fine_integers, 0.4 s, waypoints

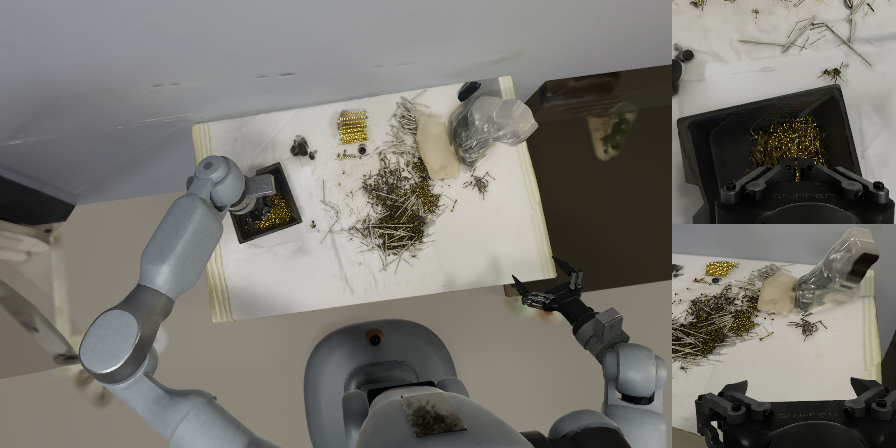R 290 -342 149, 75 22 -62, 28 -96 -1, 102. L 527 253 51, 0 -21 -98, -100 -2 1, 5. Camera 276 117 1230, 16 -2 -99, -14 -99 0
29040,-34209,14859,-26943,-3805,-12957,10180,52656,25273,5104,21309,-20848,2212,452

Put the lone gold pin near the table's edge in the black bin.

29040,-34208,14858,-26943,-3805,-12957,10180,53560,25988,3835,22048,-20165,2380,0
